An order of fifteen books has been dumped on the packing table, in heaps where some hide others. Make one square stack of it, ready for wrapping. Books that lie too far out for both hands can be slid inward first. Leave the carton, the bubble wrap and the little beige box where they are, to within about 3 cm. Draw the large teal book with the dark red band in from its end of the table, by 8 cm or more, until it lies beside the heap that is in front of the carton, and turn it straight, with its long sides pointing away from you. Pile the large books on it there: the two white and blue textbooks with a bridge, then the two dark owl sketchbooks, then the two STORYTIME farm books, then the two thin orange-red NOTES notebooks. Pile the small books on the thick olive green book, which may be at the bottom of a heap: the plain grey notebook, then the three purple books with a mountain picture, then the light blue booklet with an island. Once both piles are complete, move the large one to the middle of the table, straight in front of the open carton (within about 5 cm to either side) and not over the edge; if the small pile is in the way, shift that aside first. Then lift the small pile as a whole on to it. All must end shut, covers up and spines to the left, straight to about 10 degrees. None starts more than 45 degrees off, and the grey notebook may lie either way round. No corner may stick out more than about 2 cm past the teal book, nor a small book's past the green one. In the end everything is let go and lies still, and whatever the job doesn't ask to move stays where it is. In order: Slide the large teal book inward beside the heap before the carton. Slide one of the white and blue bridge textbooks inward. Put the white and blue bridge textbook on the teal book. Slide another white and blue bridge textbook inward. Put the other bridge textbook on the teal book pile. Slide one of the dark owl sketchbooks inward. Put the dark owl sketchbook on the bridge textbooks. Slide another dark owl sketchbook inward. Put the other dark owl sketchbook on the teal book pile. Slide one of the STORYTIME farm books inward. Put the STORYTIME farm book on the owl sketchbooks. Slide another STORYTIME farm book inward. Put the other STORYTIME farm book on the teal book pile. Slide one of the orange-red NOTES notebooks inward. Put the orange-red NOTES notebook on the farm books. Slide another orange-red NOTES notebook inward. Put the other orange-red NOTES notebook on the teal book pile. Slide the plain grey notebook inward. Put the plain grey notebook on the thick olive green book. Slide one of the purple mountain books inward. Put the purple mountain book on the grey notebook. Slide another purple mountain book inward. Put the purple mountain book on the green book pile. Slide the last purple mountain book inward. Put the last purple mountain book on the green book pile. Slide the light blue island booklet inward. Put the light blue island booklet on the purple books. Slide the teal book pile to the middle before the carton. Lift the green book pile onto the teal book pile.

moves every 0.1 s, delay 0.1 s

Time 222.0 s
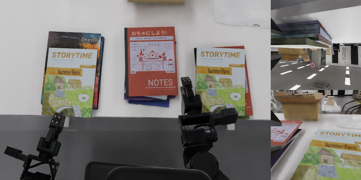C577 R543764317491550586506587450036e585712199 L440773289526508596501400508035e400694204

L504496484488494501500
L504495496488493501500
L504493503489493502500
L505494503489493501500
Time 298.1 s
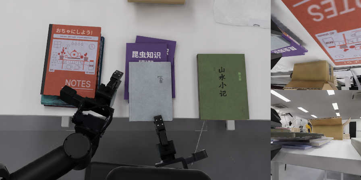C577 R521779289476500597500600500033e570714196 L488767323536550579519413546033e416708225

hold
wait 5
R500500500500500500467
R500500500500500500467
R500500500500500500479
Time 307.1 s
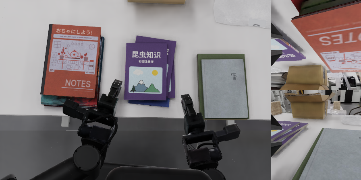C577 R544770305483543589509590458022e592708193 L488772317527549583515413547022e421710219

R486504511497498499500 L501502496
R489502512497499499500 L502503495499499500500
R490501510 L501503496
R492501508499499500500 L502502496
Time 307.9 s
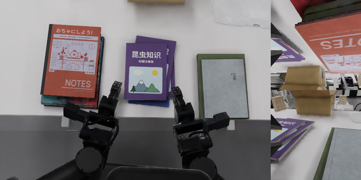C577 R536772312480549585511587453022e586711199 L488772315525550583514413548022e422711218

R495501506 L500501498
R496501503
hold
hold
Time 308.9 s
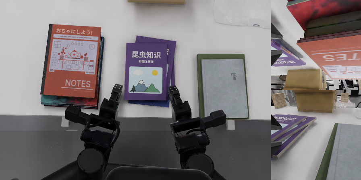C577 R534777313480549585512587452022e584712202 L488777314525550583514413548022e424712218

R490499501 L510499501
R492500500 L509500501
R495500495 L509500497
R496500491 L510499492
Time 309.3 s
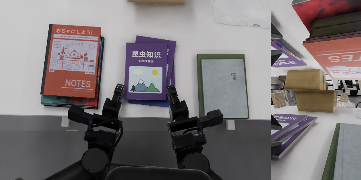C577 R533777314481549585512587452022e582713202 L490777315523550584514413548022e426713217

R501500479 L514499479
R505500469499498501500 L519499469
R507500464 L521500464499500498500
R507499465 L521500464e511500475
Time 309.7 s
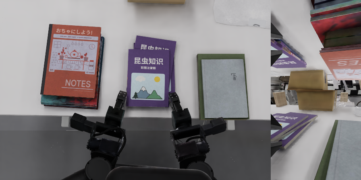C577 R535777306481550584512587452022e586711197 L492777307522549584514413547022e427713213

R505500470 L519500469
R502500475 L515500475
R498499486 L511499486
R496499494 L510499493
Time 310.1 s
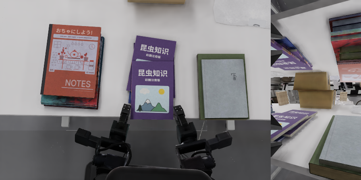C577 R538777296481550584512586451022e590708189 L496778296522550584514413548022e429712206

R502497498 L501498498
R509497498 L493497498
R507500495508498502500 L490491506
R505503493515499504500 L488486516
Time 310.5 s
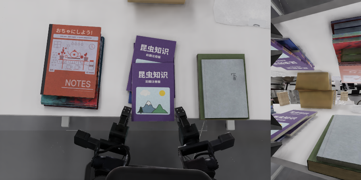C577 R539777295479550584512587451022e592707189 L496777295524550583513413548022e428712205

R503511488514500505500 L489485524
R502509489514501505500 L487488527
R502509490515501504500 L486492528
R502509490515500504500 L487493529
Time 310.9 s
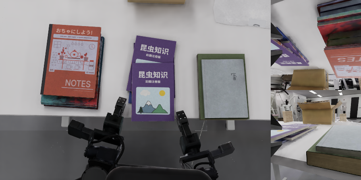C577 R540777292476523594506597477022e588708188 L491773303524550583513414549022e423711210

R502509492515500504500 L486494529501501500500
R502508493516501505500 L486495529
R487506498509501503500 L489497519e499500505
R475503502 L496497508e503501499
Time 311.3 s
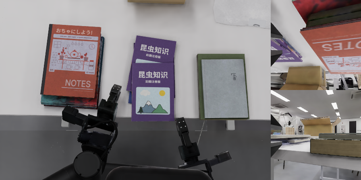C577 R540780288475500597500600500022e580711191 L487771314525550583513413548022e421710215

R472498503
R485500501
R489500501
R488501501
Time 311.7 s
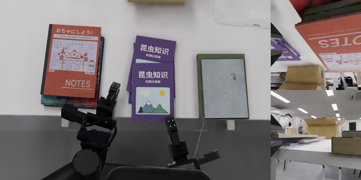C577 R531780289475499597500600501022e574713193 L486771314525550583513413548022e421711215

R486500501
R489500501
R492500501e500501506
R493500501e502501507
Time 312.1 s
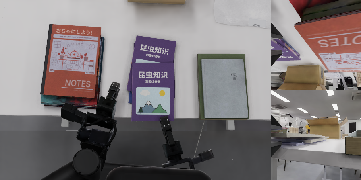C577 R527781289476500597500600500022e571714195 L486770315525550583513413548022e421711215

R492499501
R493499500
R493499500
R496500500
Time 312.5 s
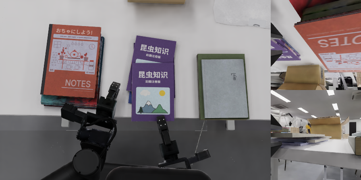C577 R523780290475500597500600500022e570714196 L486770315525550583513413548022e421711215

hold
hold
hold
hold
R501499501500500500478
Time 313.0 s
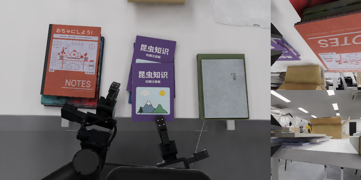C577 R523781290475500597500600500022e570714197 L486770315525550583513413548022e421711215

R500499500500500500478
R500500500500500500489
R501500500500500500494
R500500500500500500494
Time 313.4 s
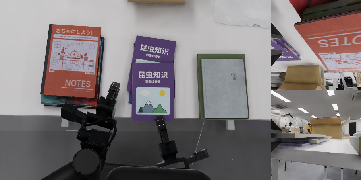C577 R523780290475500597500600500007e570714196 L486770315525550583513413548022e421711215

R500500500500500500494
R500499500
R500498500
R513491497
R526484495
R531484493
R531488493
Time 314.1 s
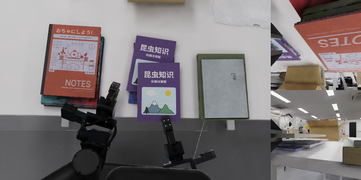C577 R529776289475500597500600500007e577712193 L486770315525550583513413548022e421711215

R533492493500499500494e531489492
R535494494e530489493
R534494495
R535495495
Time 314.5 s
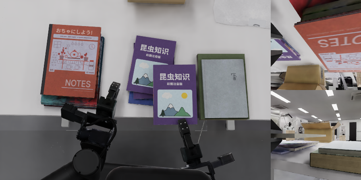C577 R543773286475500597500600500007e588708189 L486770315525550583513413548022e421711215

R536496496
R535497497
R535497497
R535498498
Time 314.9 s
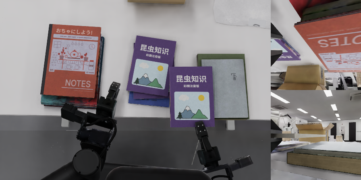C577 R557772284475500597500600500007e597704188 L486770315525550583513413548022e421711215

R536499499
R537501501500499500494
R536503501
R522501502e504497499
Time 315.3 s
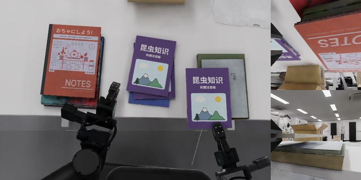C577 R571772283474500597499600500007e604700188 L486770315525550583513413548022e421711215

R516502505e500500500
R518505506
R519505507
R516503508
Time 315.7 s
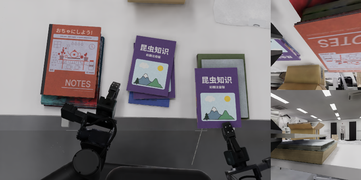C577 R579774284474500596499600500007e605699189 L486770315525550583513413548022e421711215

R512502506
R510501505
R508501504
R507501504
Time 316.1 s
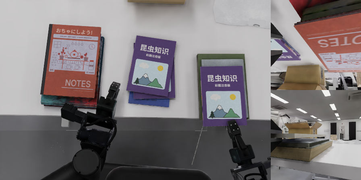C577 R583775285474500596500600500007e606700192 L486770315525550583513413548022e421711215

R504502503
R502505502
R499506501
R498503501
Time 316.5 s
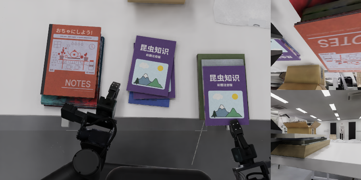C577 R585777286474500597500600500007e605701193 L486770315525550583513413548022e421711215

hold
hold
hold
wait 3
R501500493500500500525
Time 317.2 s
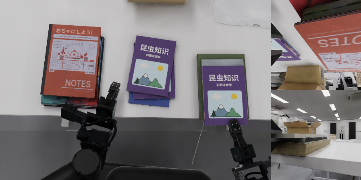C577 R585777286474500597500600500007e605701193 L486770315525550583513413548022e421711215

R501500486500500500525
R499499473496504499519
R497496466493509498505
R495497466493509499500
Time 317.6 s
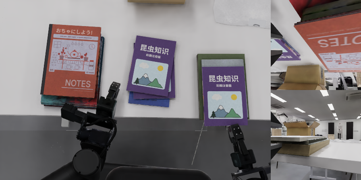C577 R585776280478502598501600498030e605699189 L486770315525550583513413548022e421711215

R494497484493509500500
R494496500492510499500
R492493506493510500500
R492493505493510500500
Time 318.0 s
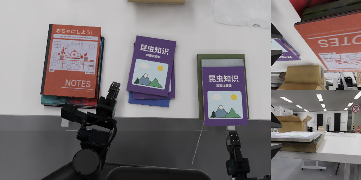C577 R582775276492512599502599488031e604696180 L486770315525550583513413548022e421711215

R495496511496506500500
R496498517e492506501
R500500513e494505502
R502500511
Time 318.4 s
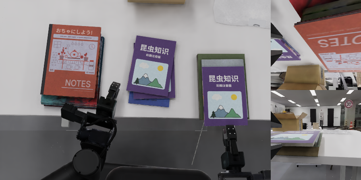C577 R580773281498517599500599483031e601697178 L486770315525550583513413548022e421711215

R501502511
R500500513
R500501510
R500501508
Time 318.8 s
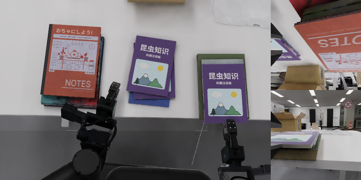C577 R581773286499517599500599483031e600699180 L486770315525550583513413548022e421711215

R500502507
R499502507
R499501507
R500501506
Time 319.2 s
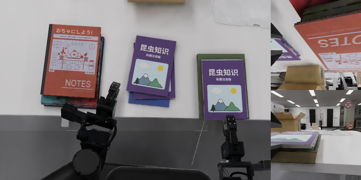C577 R581773289499517599500599483031e600700182 L486770315525550583513413548022e421711215

R500501503
hold
R500502499
R500502499
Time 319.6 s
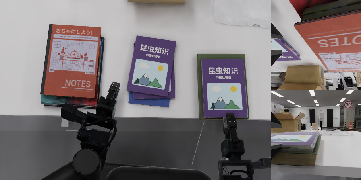C577 R581773290499517599500599483031e600700182 L486770315525550583513413548022e421711215

R500502499
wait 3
R501499488 L502501504500501500510
R501497476 L503502507500503500510
R490492488497500499500 L503502508500503500507
R478487507494499499500 L501502508
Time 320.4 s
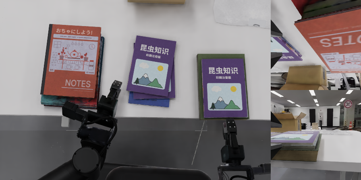C577 R580773285499518598501598482031e600699180 L488771316527550582514413548030e421711216

R472482516495498501500 L501501508501502501500
R472487518495498500500 L502501507
R471492520495498500500 L502501507500502500500
R468493522496499501500e484513508 L503501506500503500500
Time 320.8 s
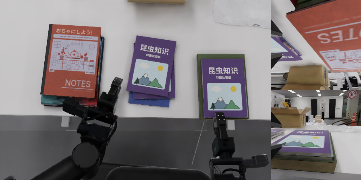C577 R570769291497528596502596472031e599699181 L488772318529550582516413547031e422711218

R480494514e487509504 L501500504
R481497514498499500500 L501501504
R476501518495499499500 L503502505500502500500
R469498523495499500500 L504502506
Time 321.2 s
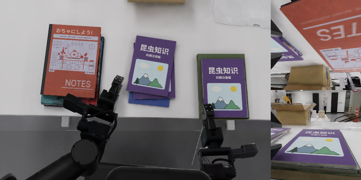C577 R560768297496534594503594466031e595704184 L489772320531550581517413547031e421711220

R480498515 L501501504
R482500515497499500500 L502501504500502500500
R477505518495499499500 L503501505
R472501522496498500500 L502501506500502500500
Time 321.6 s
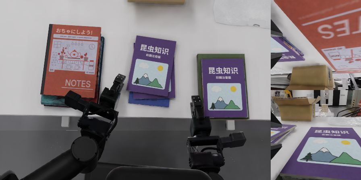C577 R551769304494541591504591459031e590708190 L490773322533550580518413547031e422711222

R481500515 L502501504
R487501513498499500500e487506509 L501500504501502500500
R487506512497500500500e486506510 L501501503
R489504513498500500500 L500501503
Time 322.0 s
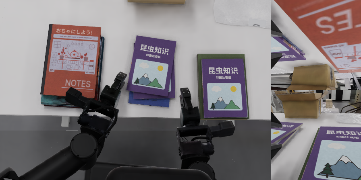C577 R543771311493545589504589455031e584711196 L491773323535549580519413546031e422711223

R491503510498499500500 L501501502
R493502508 L502500502
R493502506499500500500 L502500502500501500500
R494502505 L501500502
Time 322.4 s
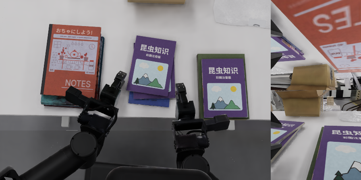C577 R540772314492548587504588452031e581713200 L491774324535549580519413545031e422711224

R495501505499500500500 L500501501
R495502505 L500501501
R495501506499500499500e501501511 L501501501500501500500
R497501504e504500510
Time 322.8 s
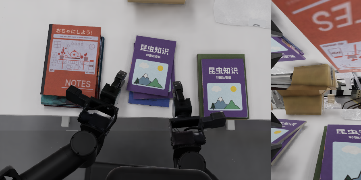C577 R537774316492550587504587451031e579714202 L492774325536549579519413545031e422711224

R499499503
hold
hold
R502500500
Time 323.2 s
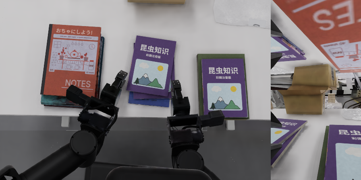C577 R536774317492550586505587450031e580714205 L492774325536549579520413545031e422711225

hold
hold
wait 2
R501508500 L500509500
R502517500 L500517500
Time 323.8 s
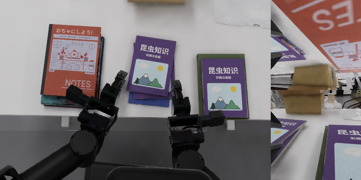C577 R537774317492550586505587450031e580714205 L492774325536549579520413545031e422711225

R497512500 L505512499
R492503501 L509503499
R489499502 L510499500
R490500501 L509500499
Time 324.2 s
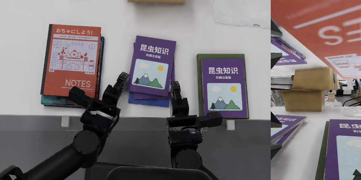C577 R536778317493550586505587451031e578714206 L493778324536549579520413545031e424712225

R493500498500499501500e504499505 L507500495
R494499494e508498502 L507499491499500500500
R496499485500495500500 L508500479499498499500
R497499478500494501500 L509500470500497499500
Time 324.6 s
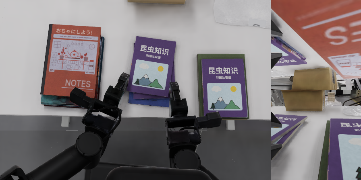C577 R535778316492550586505587451031e580714206 L493778323534550580520413545031e426712224

R499500473499494501500 L511501463499497499500
R498500472499495501500 L510501464499496499500
R498500473500495500500 L510501465499496498500
R498500472500494500500 L510501465499497498500
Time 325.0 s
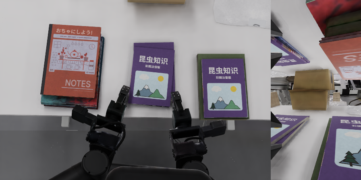C577 R537778307487550586509587451031e586711200 L494778311528549582517413546031e427713215

R498500472499494501500 L510501465499497499500e511499471
R498500472499495501500 L510501465499497499500e512498470
R496500477500495501500 L508501470499496498500
R494500480500496501500 L507500476499497498500
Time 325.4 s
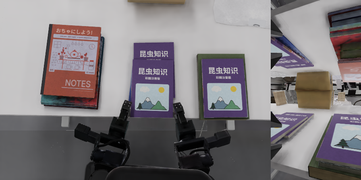C577 R538778297482550585512587452031e592708195 L496778298524549584515413547032e430712205

R495500488499497501500e501497490 L507499486
R494500493 L506499494
R502499497 L499498498
R508498498 L491497498
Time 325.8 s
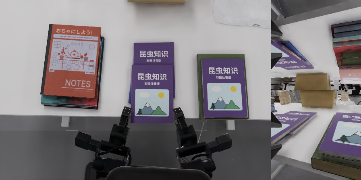C577 R538778294480550584514587452031e594707192 L496778294522550584513413548032e431712202

R506501495507500503500 L488491512500502500500
R503504493514500504500 L488486527500504501500
R500510490507500503500 L492487525
R501509491507500503500 L492491527502502501500
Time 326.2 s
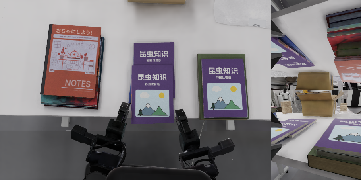C577 R540778292477539589510592463031e594706190 L494775299527550582514413548032e426711205

R500505492513500504500 L493495531500503500500
R501508491508500502500 L490494529
R500508492508500503500 L490494530501502501500
R500506493513500504500 L492497533500504501500
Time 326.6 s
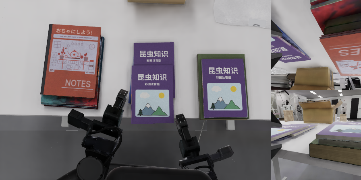C577 R540779289475523594506597478031e590708190 L493773309531550581516413547032e423711212

R500508495508501502500 L489495530502502502500
R500507496509501503500 L490496529501502501500
R500504494514500505500 L492498533500504500500
R500507495508500502500 L489495530e499500514
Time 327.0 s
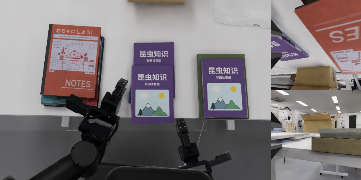C577 R540781286475505597501600496031e584710192 L492773319536550579519414547032e422711219

R485505501 L492496516e502501504
R473500503 L497501503
R470499502 L497502500
R483500501 L497501501
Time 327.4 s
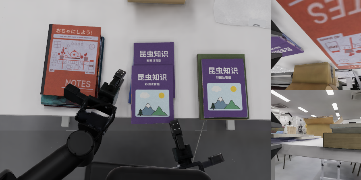C577 R534782286475500597501600500031e577713194 L491771325537549579520413545032e422711222

R487501501 L497500501
R486501501 L497500501
R484500501 L497500501
R487500501
